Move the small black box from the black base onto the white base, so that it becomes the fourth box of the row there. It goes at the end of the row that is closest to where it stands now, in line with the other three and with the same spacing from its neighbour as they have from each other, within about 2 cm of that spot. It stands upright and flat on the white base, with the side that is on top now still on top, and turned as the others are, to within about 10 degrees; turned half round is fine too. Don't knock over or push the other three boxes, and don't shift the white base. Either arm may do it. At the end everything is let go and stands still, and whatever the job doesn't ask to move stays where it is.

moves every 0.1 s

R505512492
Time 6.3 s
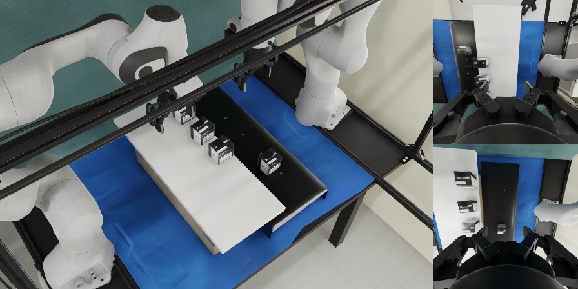C551 R526727488503600503578496562085e618658562 L472722447501600500421501438085e378659372

R509524485
R514536478
R518545473499500500500
R520550471
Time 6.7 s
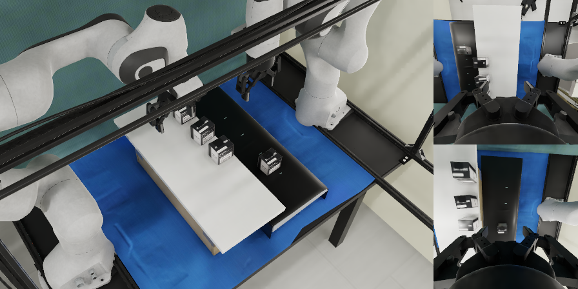C551 R529734484501600502577498564085e617658562 L472722447501600500421501438085e378659372

R519550471
R518550472
R518550472499501499500
R517550473
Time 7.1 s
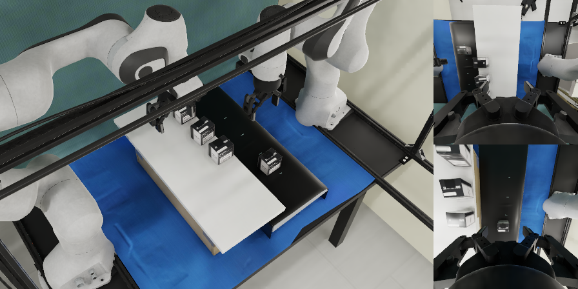C551 R534747476500600501577499564085e615656560 L472722447501600500421501438085e378659372

R517551474
R517551475
R516549477500502499500
R513539482
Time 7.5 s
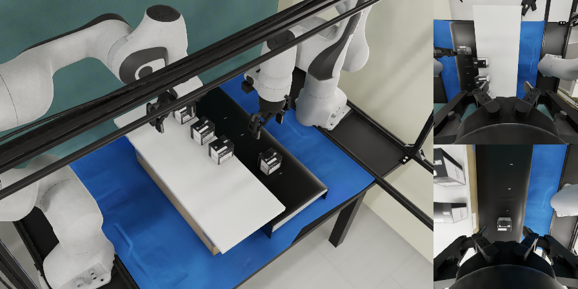C551 R537759470499600501577500564085e610654556 L472722447501600500421501438085e378659372

R511535485
R509531488
R508529490
R508527491
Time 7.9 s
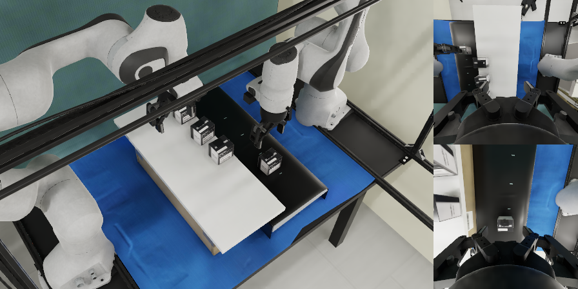C551 R538765468499600501577500564085e607652552 L472722447501600500421501438085e378659372

R508525492
R508522493
R508520493
R508519494
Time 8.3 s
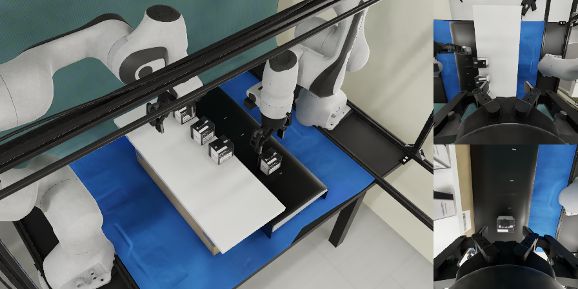C551 R539770467499600501577500564085e604651549 L472722447501600500421501438085e378659372

R508518494
R508518494499501499500
R508515494
R507513495
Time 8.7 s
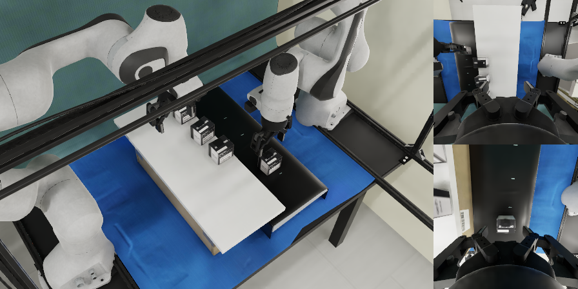C551 R539773466499600501576500565085e603651547 L472722447501600500421501438085e378659372

R507511496
R506509497
R506509497
R506509497
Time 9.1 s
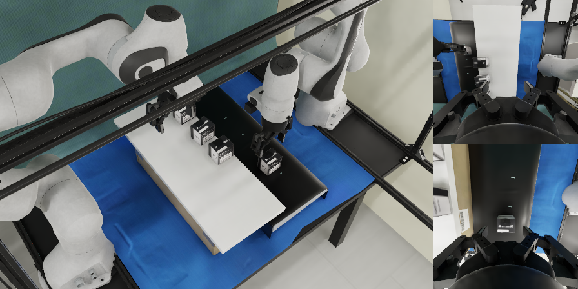C551 R540773466499600500577501564085e603651547 L472722447501600500421501438085e378659372

R506508498
R504506498
R502503499
hold
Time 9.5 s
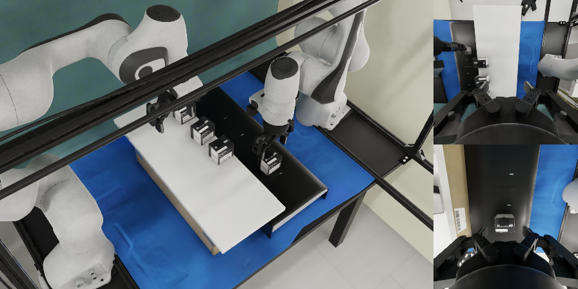C551 R541775465500600500577500564085e602650546 L472722447501600500421501438085e378659372

hold
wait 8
R499510500
R499519500
R500526501
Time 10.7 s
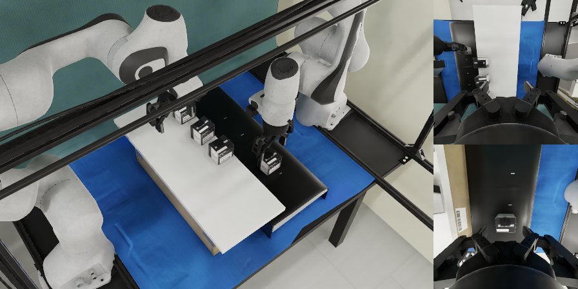C551 R541776465500600499577501563085e601650545 L472722447501600500421501438085e378659372

R501525502
R502526502
R501523501
R501521501
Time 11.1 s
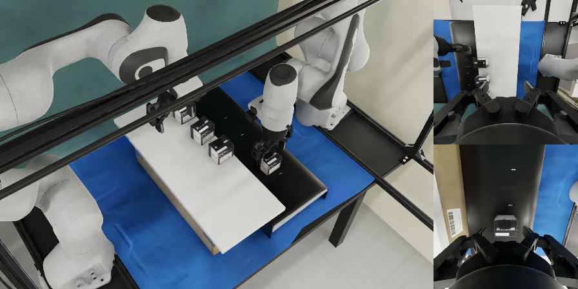C551 R541782465500600499577501563085e598650541 L472722447501600500421501438085e378659372

R501520502
R501518502
R501517502
R500517502
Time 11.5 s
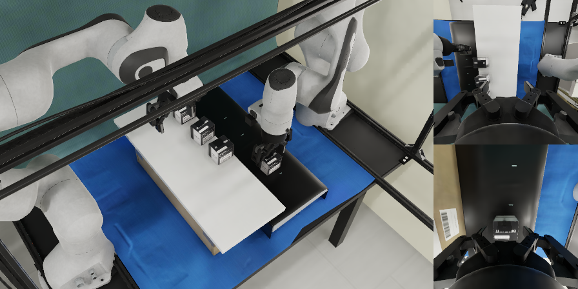C551 R541785464500600499577500563085e595649539 L472722447501600500421501438085e378659372

R500516503
R500514503
R500511504
R500508503
